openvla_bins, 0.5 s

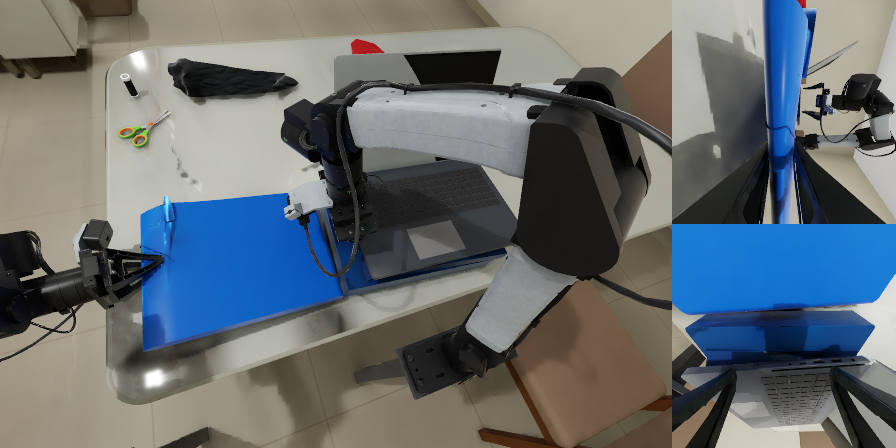R 23 -16 579, 8 44 89, -25 -86 45, 98. L -309 70 522, 84 -25 48, 30 -53 -79, 27. Camera 599, 14 -48 -87

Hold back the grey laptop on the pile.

129 128 128 129 130 129 255 121 129 125 129 127 127 0
